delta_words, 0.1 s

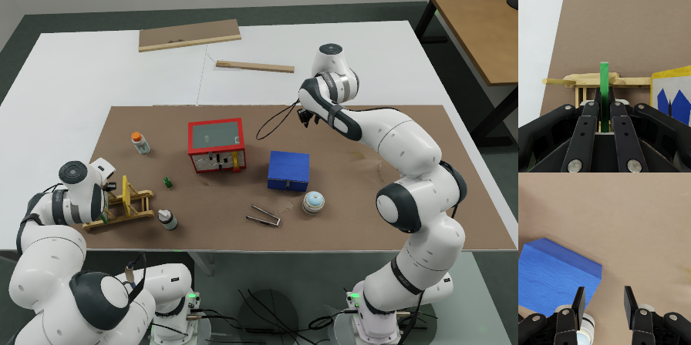R 204 882 757, -1 100 3, 94 0 35, 43. L -616 976 504, -31 90 31, 94 25 21, 10. Camera 1130, -1 86 51, 100 1 0

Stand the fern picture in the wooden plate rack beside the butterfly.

R right 0 open 1 L left 2 away 2 tipaway 0 close 9
